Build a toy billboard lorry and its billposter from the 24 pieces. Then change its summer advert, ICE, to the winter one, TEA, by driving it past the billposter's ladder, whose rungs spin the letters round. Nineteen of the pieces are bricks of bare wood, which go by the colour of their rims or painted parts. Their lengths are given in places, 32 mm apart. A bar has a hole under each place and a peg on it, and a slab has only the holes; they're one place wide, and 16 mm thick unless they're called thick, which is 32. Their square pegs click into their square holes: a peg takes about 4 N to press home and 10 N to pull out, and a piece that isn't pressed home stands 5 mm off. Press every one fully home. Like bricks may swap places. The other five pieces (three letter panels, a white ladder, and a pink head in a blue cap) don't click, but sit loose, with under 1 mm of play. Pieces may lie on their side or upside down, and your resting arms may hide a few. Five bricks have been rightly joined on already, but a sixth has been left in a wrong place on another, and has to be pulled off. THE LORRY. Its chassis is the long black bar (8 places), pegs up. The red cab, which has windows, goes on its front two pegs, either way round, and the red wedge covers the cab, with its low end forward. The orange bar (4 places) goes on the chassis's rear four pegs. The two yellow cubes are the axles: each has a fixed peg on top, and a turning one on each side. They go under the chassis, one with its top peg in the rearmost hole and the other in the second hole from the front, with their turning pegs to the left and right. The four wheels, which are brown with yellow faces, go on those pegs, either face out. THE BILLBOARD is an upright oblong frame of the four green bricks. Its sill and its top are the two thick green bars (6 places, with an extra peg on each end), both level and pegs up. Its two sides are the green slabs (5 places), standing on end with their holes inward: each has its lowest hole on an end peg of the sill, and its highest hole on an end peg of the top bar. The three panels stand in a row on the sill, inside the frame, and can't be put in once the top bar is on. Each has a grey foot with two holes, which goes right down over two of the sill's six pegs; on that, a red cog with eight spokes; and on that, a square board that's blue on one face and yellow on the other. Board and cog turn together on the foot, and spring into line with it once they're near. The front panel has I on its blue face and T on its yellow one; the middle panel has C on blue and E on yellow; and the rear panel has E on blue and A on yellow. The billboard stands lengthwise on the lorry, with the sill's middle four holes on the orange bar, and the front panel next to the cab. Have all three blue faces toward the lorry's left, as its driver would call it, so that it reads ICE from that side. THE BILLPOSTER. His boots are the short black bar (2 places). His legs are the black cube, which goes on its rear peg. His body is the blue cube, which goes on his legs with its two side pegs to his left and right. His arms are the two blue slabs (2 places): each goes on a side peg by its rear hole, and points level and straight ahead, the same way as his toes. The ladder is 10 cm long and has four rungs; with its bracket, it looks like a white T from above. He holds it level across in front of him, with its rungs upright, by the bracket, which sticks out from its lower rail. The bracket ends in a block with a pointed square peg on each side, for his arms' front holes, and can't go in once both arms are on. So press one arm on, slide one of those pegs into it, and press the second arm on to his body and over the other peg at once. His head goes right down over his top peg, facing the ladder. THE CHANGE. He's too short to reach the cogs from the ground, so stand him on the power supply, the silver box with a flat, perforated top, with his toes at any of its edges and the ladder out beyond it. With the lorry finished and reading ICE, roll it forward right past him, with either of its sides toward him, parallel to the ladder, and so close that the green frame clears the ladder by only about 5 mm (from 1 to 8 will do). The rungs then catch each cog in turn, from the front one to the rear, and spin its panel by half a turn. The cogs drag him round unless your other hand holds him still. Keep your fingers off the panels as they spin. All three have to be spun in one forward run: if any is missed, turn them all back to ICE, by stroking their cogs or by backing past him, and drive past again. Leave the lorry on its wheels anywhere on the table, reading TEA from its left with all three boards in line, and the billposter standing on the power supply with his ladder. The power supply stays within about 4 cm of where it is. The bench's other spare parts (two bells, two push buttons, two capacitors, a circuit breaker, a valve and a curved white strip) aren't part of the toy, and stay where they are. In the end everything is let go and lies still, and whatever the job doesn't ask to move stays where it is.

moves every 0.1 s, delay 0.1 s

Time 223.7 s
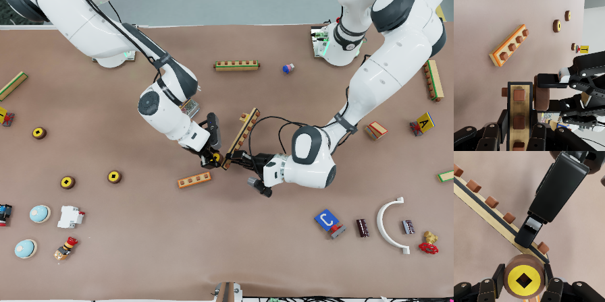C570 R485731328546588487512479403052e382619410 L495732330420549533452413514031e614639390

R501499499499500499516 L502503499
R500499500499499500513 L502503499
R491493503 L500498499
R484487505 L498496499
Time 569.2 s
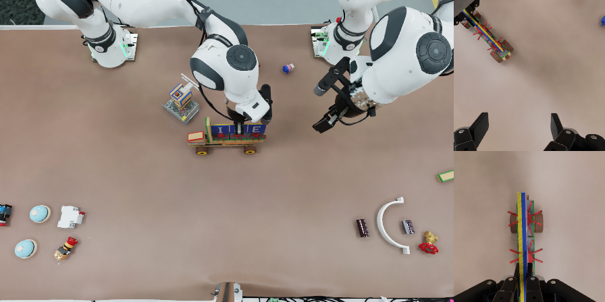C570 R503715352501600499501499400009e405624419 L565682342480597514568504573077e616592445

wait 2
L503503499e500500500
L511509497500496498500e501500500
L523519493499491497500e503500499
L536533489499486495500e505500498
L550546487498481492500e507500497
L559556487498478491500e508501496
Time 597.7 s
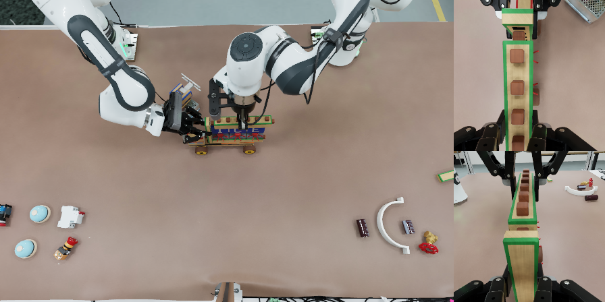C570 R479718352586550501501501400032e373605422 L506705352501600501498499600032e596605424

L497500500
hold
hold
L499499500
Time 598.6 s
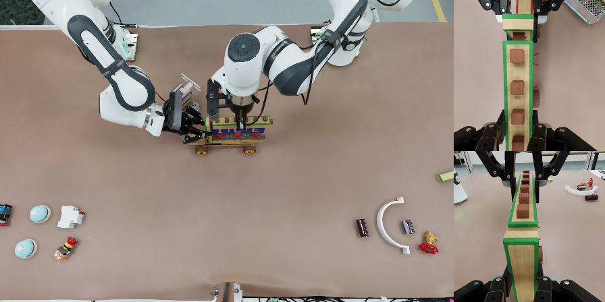C570 R479718352586550501501501400032e373605422 L505705352501600501498499600032e596605424

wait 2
L499500499
L498500499
L498500499
R502500501 L495499499500502500490
R503499501500499499490 L492498498500502499490
R505499502 L490497499500501498490
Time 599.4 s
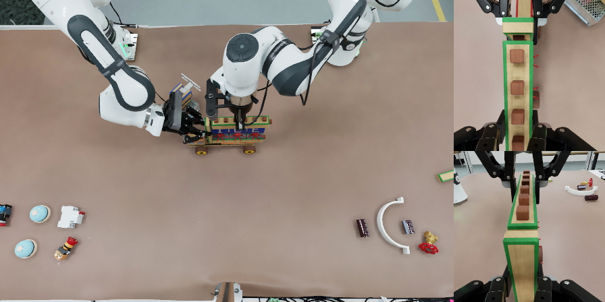C570 R479718352586550501501501400032e373605422 L504705352501600501499499600032e595606423

R506498502 L487496501500500498490
R508498503 L484499503500499502490
R510497504 L482501504499498506490
R511496504500498498490 L481502502499499510490
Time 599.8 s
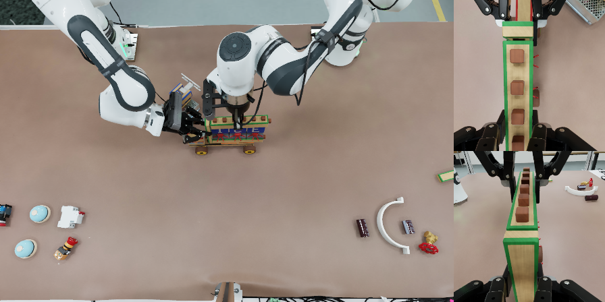C570 R479718352586550501501501400032e373605422 L503705352504600501498499600032e594607422

R513496505 L479503501499501513490
R515495506 L479502501500502511490
R517494508500498498490 L479499501500503509490
R518494508500498498490 L480497502500502505490
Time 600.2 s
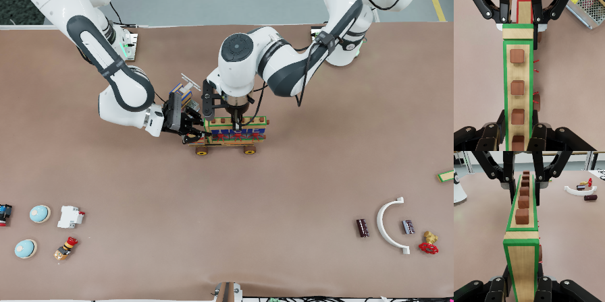C570 R479718351586550501501500400032e372605422 L502705351502600500498500600032e594607422

R518494508500498498490 L480496502500502502490
R518494508500498498490 L479496503
R517494508501498497490 L479497504500500502490
R516494507501498497490 L479499504500499507490
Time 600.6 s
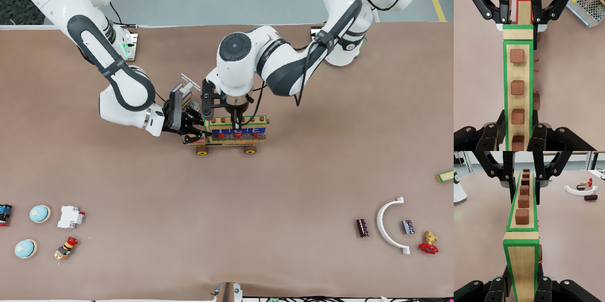C570 R479718352586550501501500400032e372605422 L502705352504600501498500600032e594607422

R516494507501498497490 L479501504499499510490
R516494507501498497490 L479502503499500512490
R516494507501498497490 L479502502499501513490
R512496506500498498490 L487501502500502508490
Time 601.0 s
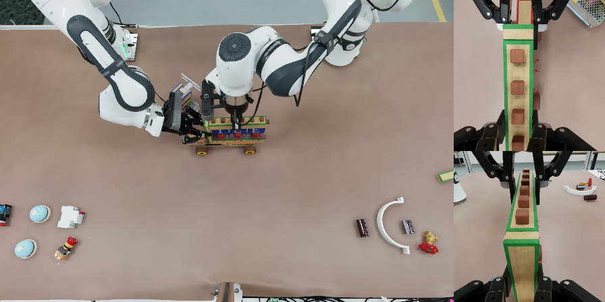C570 R479718351586550501501500400032e372605422 L502705351502600500498500600032e594607422

R507498505 L496500501500503503490
R502500503500499499490 L503499501501502498490
R498501501500500500490 L510498501501501495490
R496502500 L512498501501501494490
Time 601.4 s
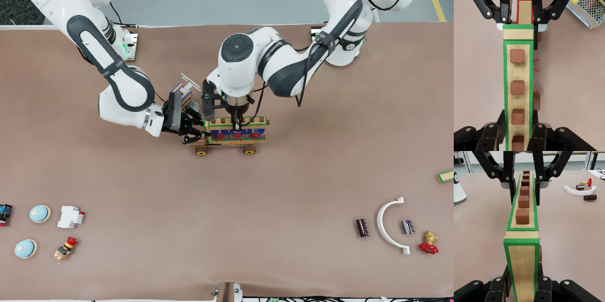C570 R479718351586550501501500400032e372605422 L502705351502600501498499600032e594607422

R494503499 L513500502500500495490
R492503498 L516502503500499497490
R492503498 L515503502500499499490
R492503498 L515504501500500500490
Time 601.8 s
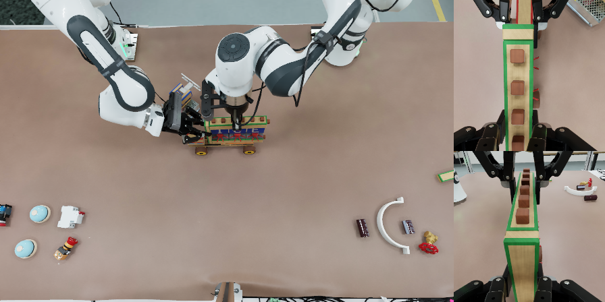C570 R479718351586550501501500400032e372605422 L502705351504600501498500600032e593608422

R494502499 L512503501500501501490
R496502500 L509503501
R498501501 L506502501500501502490
R499501502 L504502502
R499501502 L504502502
R499501502 L504502502
R499501502 L504502502
R499501502 L504502502
R499501502 L504501502
R500501502 L505500502
R500501502 L504499503
R499501502 L504499503
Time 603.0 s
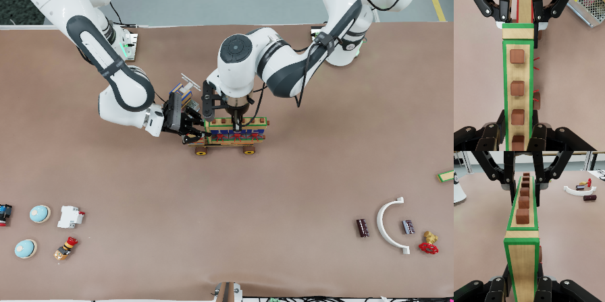C570 R479718351587550501501500400032e372605422 L502706351502600500498500600032e594607422

R499501502 L504499502
R498501502 L503499502
R498501501 L503499501
R498501501 L503499501
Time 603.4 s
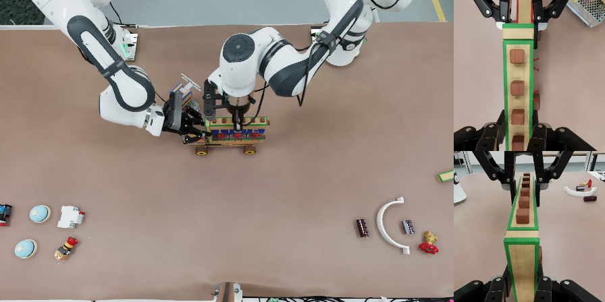C570 R479718352587550501501500400032e373605422 L503706352502600500499500600032e594607423

R498501501 L503499501
R498501501 L502499501
R498501501 L502499501
R498501501 L502499501
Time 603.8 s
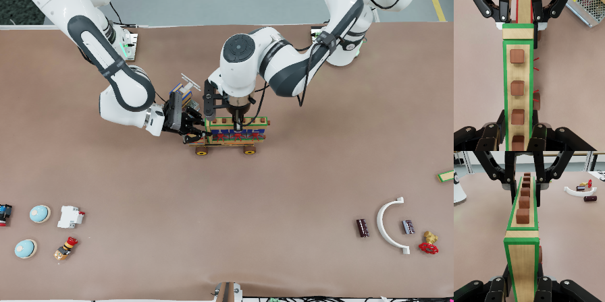C570 R480718352587550501501500400032e373605422 L503706352502600500499500600032e594607423

R498501501 L502499501
R498501501 L502499501
R498501501 L502499501
R498501501 L502499501
R497501501 L502499501500500500516
R497501501 L502499501500500500516
R497501501 L502499501500500500516
R498501501 L500499500500499501510
